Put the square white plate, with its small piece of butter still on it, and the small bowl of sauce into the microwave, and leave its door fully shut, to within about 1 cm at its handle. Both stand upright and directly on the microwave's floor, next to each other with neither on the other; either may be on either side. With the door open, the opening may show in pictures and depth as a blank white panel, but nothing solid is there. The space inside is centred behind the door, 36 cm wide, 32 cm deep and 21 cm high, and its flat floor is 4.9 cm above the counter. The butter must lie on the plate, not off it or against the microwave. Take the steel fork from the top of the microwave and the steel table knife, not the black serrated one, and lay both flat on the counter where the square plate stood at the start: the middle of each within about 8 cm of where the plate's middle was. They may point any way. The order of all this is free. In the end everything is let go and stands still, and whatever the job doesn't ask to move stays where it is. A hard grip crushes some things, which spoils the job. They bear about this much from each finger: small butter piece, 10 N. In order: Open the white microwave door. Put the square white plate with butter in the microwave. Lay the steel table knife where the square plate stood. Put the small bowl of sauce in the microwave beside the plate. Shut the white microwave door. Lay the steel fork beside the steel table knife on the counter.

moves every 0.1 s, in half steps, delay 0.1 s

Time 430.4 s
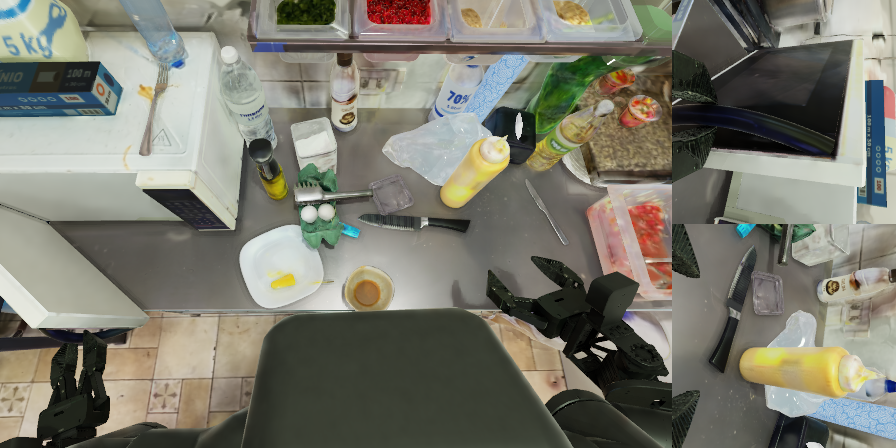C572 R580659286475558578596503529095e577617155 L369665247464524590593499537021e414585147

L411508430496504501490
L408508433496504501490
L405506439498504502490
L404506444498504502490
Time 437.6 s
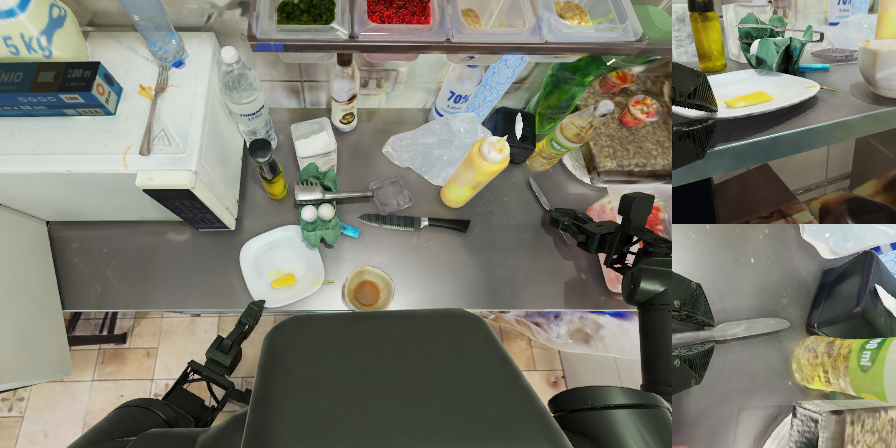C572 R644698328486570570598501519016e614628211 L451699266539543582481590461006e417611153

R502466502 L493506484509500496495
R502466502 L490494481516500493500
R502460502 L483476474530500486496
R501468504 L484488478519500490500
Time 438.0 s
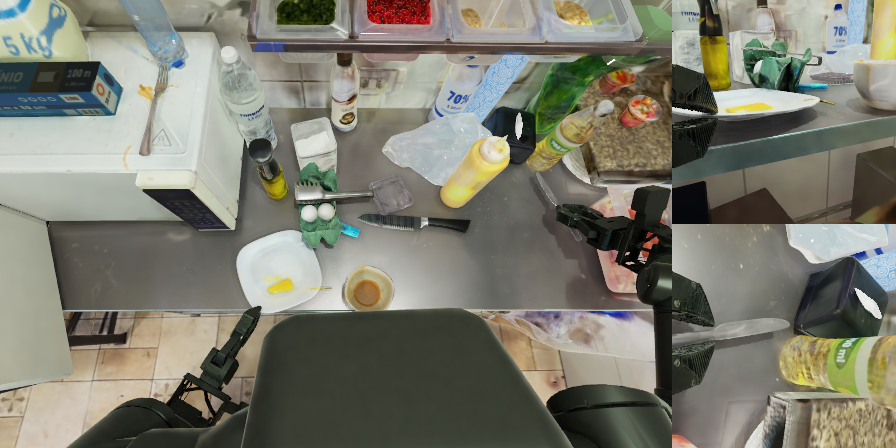C572 R644691328486570570598501519016e615626209 L449697262541528586488596475004e415611154

R500486502 L491492492509500496500
R500496500 L496488499509500496500
R500496502 L497490497507500495497
R500494502 L497488497507500497497
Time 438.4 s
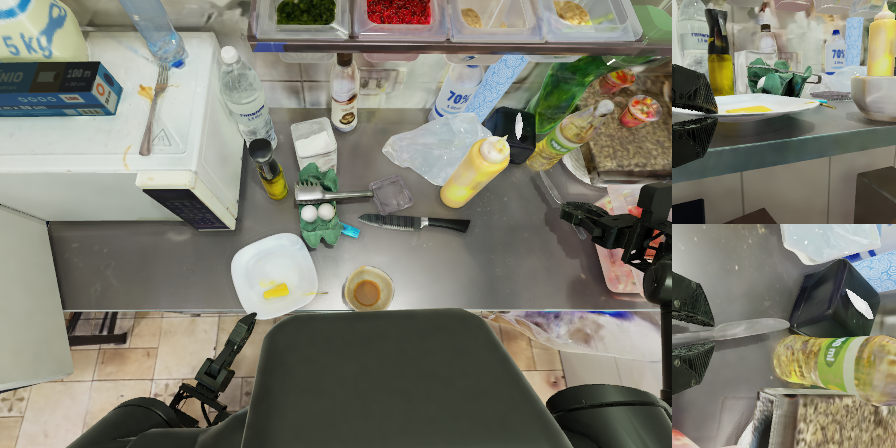C572 R644689328486570570598500519016e616625208 L447696260543520588491598482004e415612154

R500494502 L496490499507500497497
R500496502 L496494499
L500496502
L499494504
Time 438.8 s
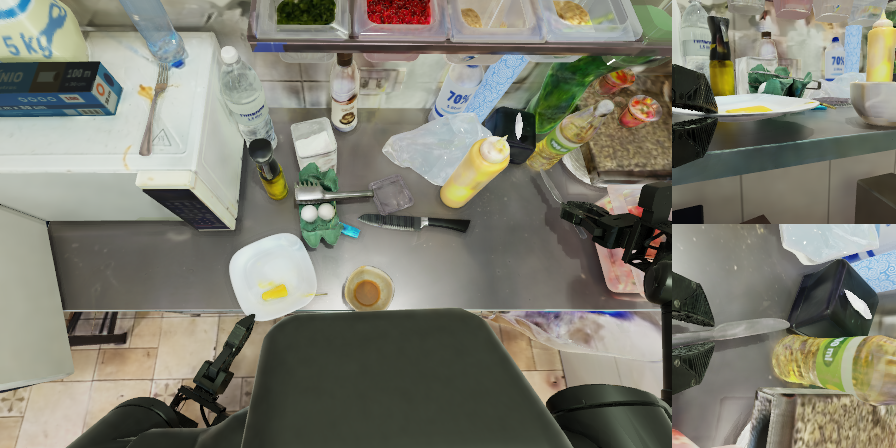C572 R644688328486569571598500519016e616625208 L447695259543517589493598484004e415612155

L499494504
L499494504
L499494504
L499496504
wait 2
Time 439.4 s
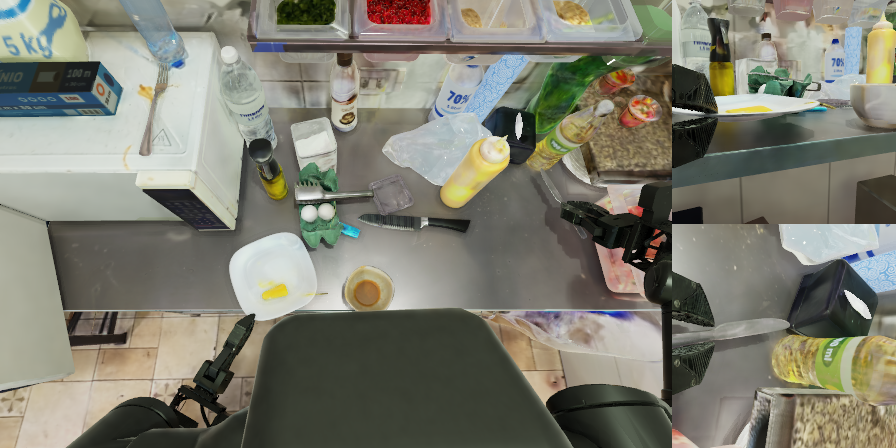C572 R644688328486569571598500519016e616625207 L447695259543517589493599485004e415611154

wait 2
R481498484502496500490 L478494489500492500497
R464498468506494501490 L458486477500482500497
R439502440507490504490 L427482458498472502497
R421506420509488504490 L409478448498466500497
R414502414509486504490 L393482456498464502497e506450481
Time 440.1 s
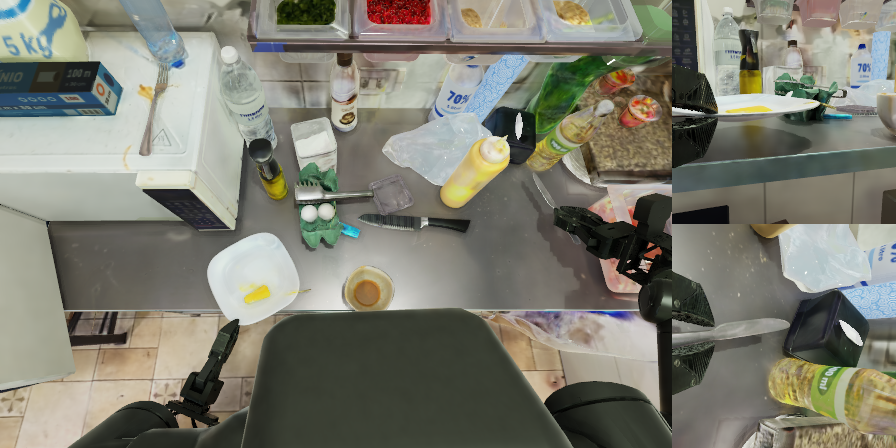C572 R635686322481565574597499525016e613626198 L436690255529515594496599486004e418606151

R410500413507486504490 L390486468496464501497e494458489
R411492421507488504490 L391490483496468501497
R408488425507488506490 L391492495498470502497
R406484431505488505490 L386496508500472502497
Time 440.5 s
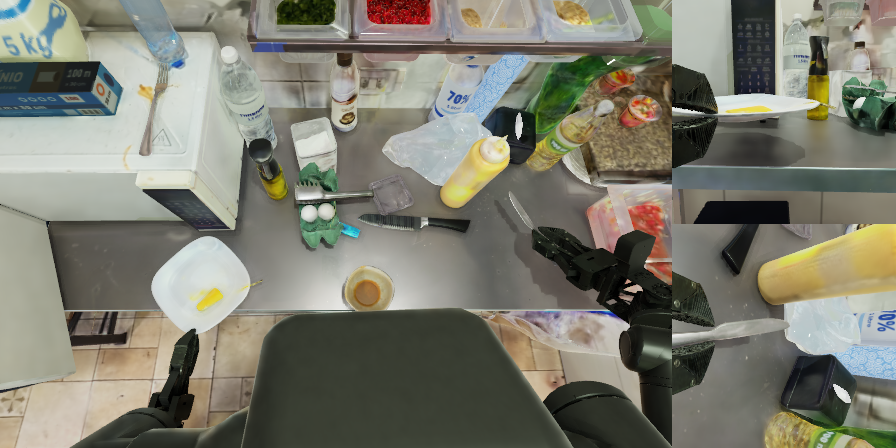C572 R616683307471558576593499536016e603625180 L413687251504516599500599484004e418600148

R406482435505486503490 L384498514500474502497e475502511
R402478442505486503490 L390498534500476502497e466510517
R402478444503486505490 L398500546498480502497
R396474451503486503490 L408498564500484502497
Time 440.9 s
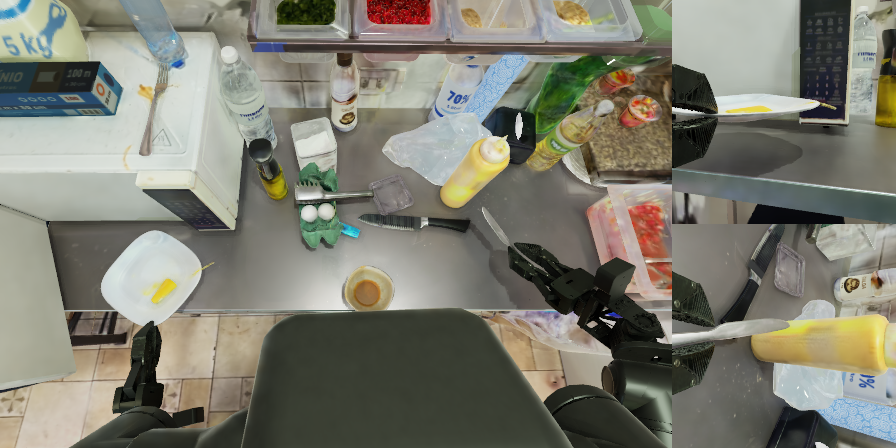C572 R596677296462554575589500546016e595621167 L390686256485517597503599483004e414602151

R397474455503486503490 L414496578502486502497
R394472461503484503490 L429494591502492502497
R395474465502484502490 L438496597502494502497
R392474471500484502490 L449496606
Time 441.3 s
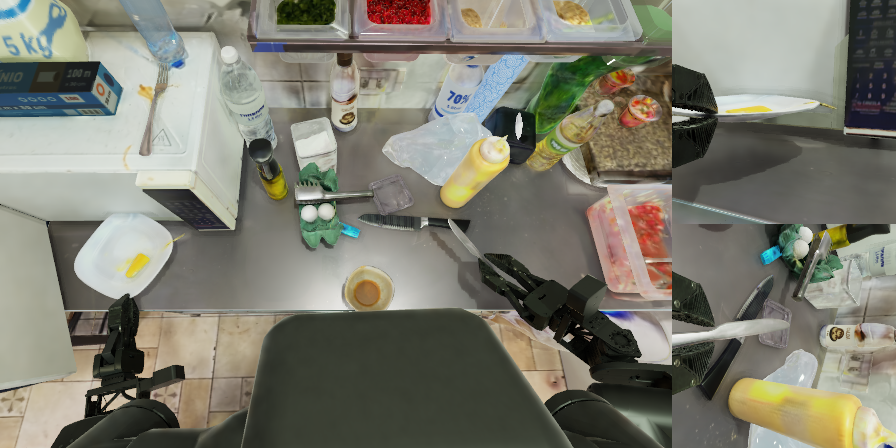C572 R574671288452551572583499556016e590615159 L373686272476517596505598483004e409610157

R389476474500484502490e513466488 L454496611
R386478479500480500490e525474499 L457494614
R384482479496476499490 L459496612
R384484485496478499490 L462498610
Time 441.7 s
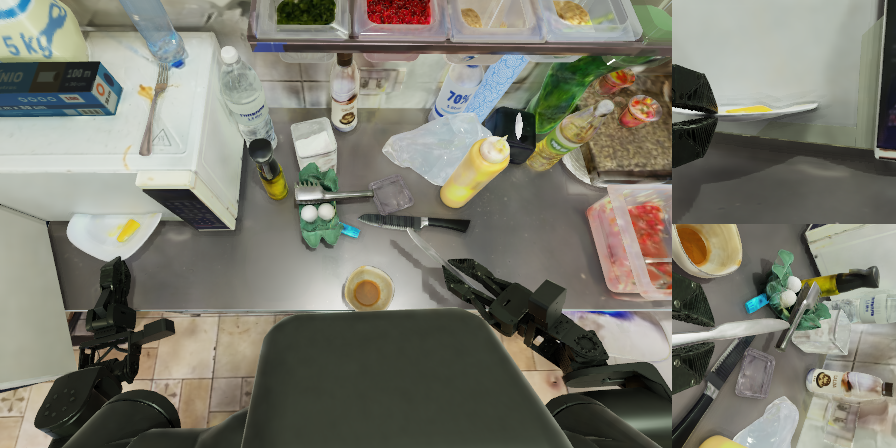C572 R551666283443551565575500566016e592611158 L364686294475517595505599484004e402620168

R381486491498476498490 L459498612
R380494495498474498490 L459498612
R380496499499472496490 L459496614
R381504503499470496490 L459496614
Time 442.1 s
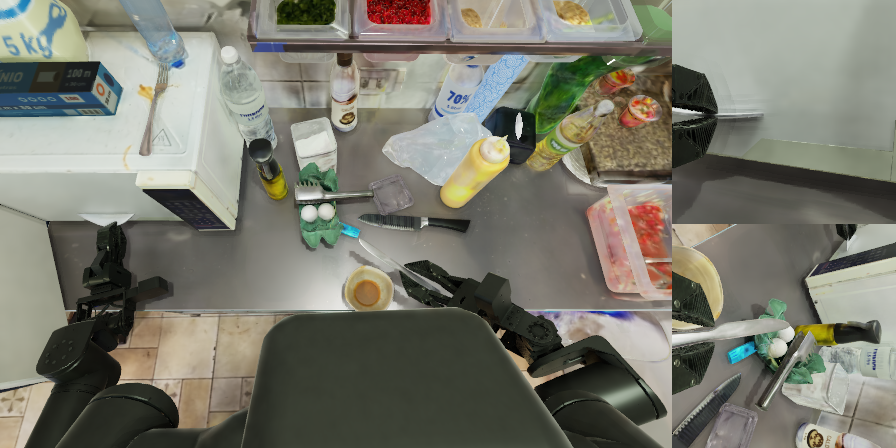C572 R528666280435555552563501577016e600617169 L357687316475517595505599484004e395628185

R380508507501468494490 L459496614
R385520510502468492490 L463496605500500500497
R389528513502468492490 L465496597498500500497
R397540515502468490490 L477496569492500498497
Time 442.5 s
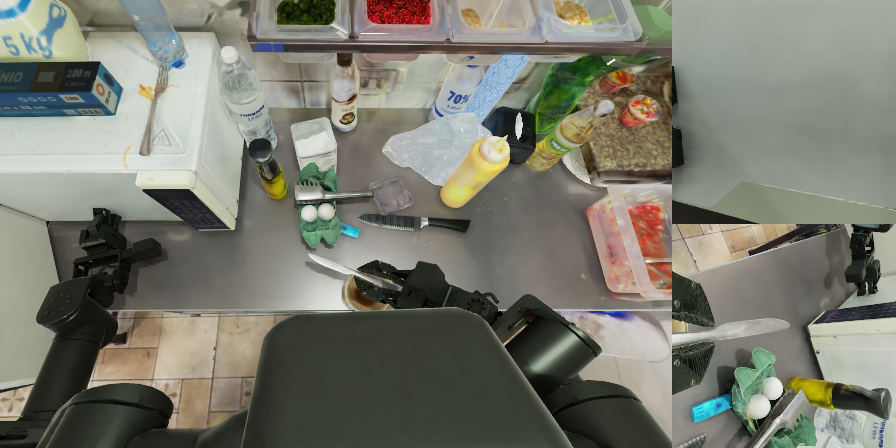C572 R504671279428559535545502589016e604632194 L349687337476518595505598483004e391632203

R399548515500468490490 L484496544488500497497
R399554513500468490490 L492500519484500497514
R399556513502468490490 L494502507482500496505
R404564510500470490490 L498504502478500495507
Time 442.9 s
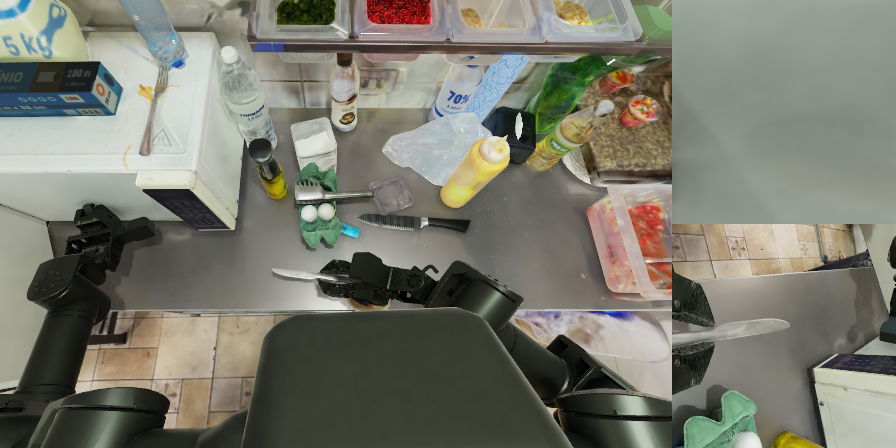C572 R484683279426566517523501597016e596643220 L347687345476527593508596474008e389631211

R408566511500472490490 L496508499474500496500
R428572511501482494490 L496504501478500497509
R446572511502492498490 L496504501480500496507
R477560503 L498506500488500497505
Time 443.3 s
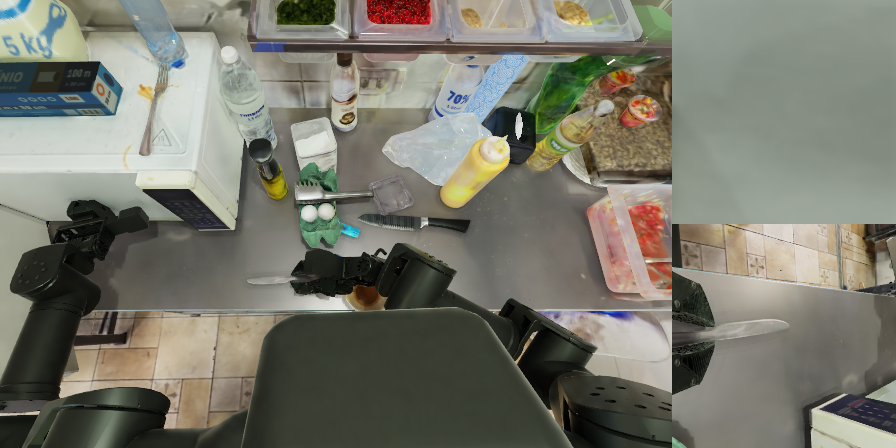C572 R468697280428569505507500600016e585647234 L347688345478543588511590459015e386628212

R489538502
R497518503500502500514 L499506496
R498508500500502500514 L499506496
R498500502500500500512 L499506496
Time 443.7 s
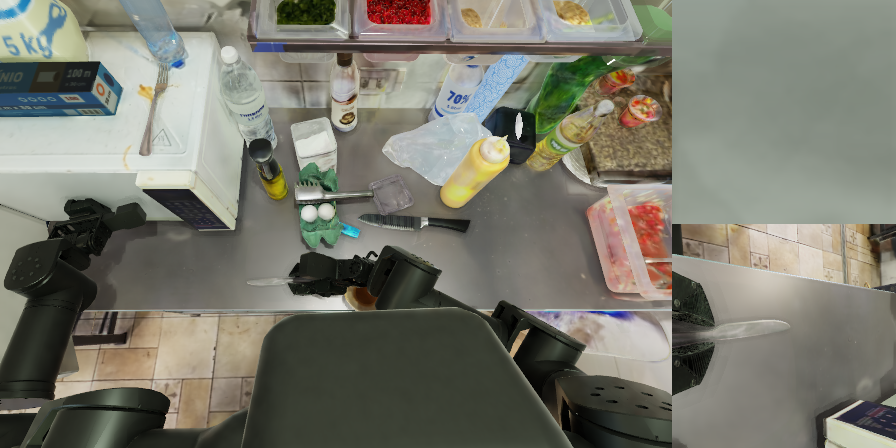C572 R466704280428570505507500600020e582648234 L346688346478545587511589457018e385627212

R498500502500500500505 L499506496
L498506498
L498504498
hold
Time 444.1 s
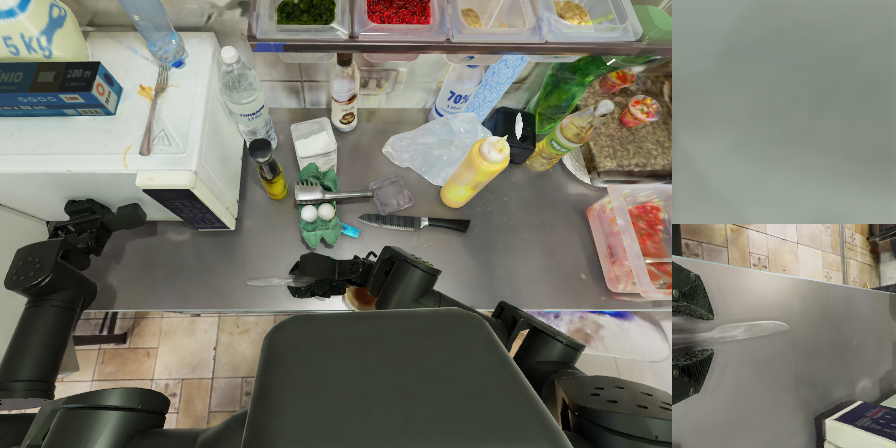C572 R466704280428569505507500600029e582648234 L346688346478545586511589456018e385627212

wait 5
R508478500 L505500478
R515456499 L511498459
R541428501502508502500 L522484427
R569416503502516500500 L531466404500500498500
